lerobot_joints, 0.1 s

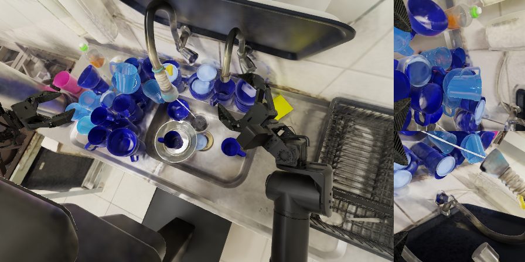R joints 3 -28 4 -115 6 -10 47, 459 -76 377, 52 84 -17, 72 -32 62, 95. L joints 45 15 60 -138 22 40 -58, 275 441 321, 77 -31 -56, -36 -93 1, 95. Camera 217 -174 866, 18 24 -95, 37 -92 -16
{"right_j1.pos": 3.4, "right_j2.pos": -27.6, "right_j3.pos": 4.0, "right_j4.pos": -115.2, "right_j5.pos": 5.7, "right_j6.pos": -9.8, "right_j7.pos": 46.9, "right_grip.pos": 100, "left_j1.pos": 45.2, "left_j2.pos": 15.3, "left_j3.pos": 59.9, "left_j4.pos": -138.0, "left_j5.pos": 21.7, "left_j6.pos": 39.9, "left_j7.pos": -58.4, "left_grip.pos": 100}

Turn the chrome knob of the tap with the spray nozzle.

{"right_j1.pos": 3.2, "right_j2.pos": -29.1, "right_j3.pos": 8.5, "right_j4.pos": -114.5, "right_j5.pos": 4.7, "right_j6.pos": -14.6, "right_j7.pos": 43.7, "right_grip.pos": 100, "left_j1.pos": 45.2, "left_j2.pos": 15.3, "left_j3.pos": 59.9, "left_j4.pos": -138.0, "left_j5.pos": 21.7, "left_j6.pos": 39.9, "left_j7.pos": -58.4, "left_grip.pos": 100}
